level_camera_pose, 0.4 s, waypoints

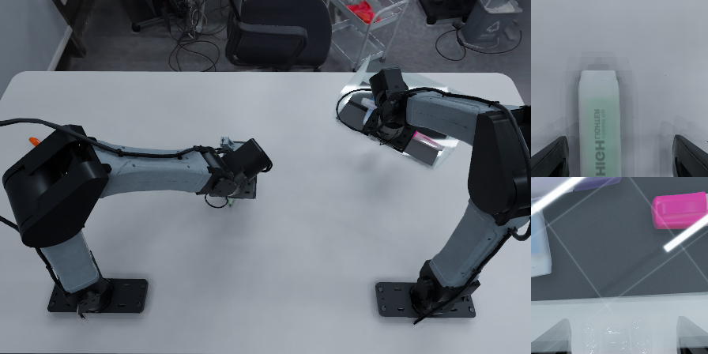R 322 680 490, 27 89 36, 82 -2 -58, 66. L -73 711 363, 4 90 43, 100 -1 -7, 64. Camera 733, 0 88 47, 100 0 0
R580670372527589536582498442066 L482678341504590543600499493064

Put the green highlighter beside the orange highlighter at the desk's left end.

R581670377527589537582498443066 L479680340502591541600500493064
